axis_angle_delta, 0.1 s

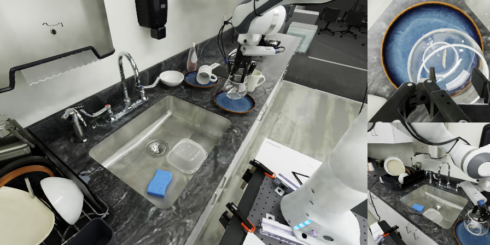R 438 -338 140, -1 9 -100, 71 70 6, 52. Camera 203 456 543, 42 -63 -66, -81 -59 5

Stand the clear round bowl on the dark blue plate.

position: -0.6 -1.3 -3.4; rotation: 0.36 -0.93 0.00 1.2; gripper: 8.7
